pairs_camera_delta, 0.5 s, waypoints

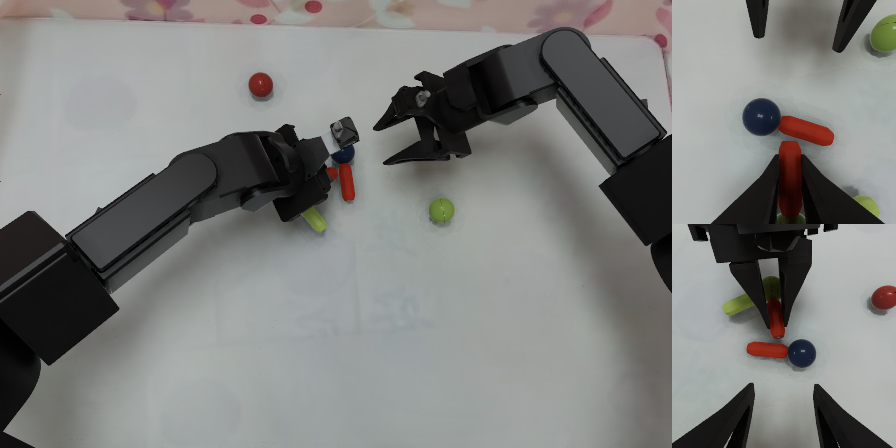R 66 -104 768, -75 32 58, -27 -95 18, 45. L -18 -64 792, 47 -4 88, 43 88 -19, 16. Camera 790, 7 -24 -97

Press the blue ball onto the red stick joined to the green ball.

R: position x=-23 y=-24 z=+13 rotation rx=+3.8 ry=+1.6 rz=-19.8 grip=+1 | L: position x=-20 y=+1 z=+0 rotation rx=-1.3 ry=+2.2 rz=+11.8 grip=-15
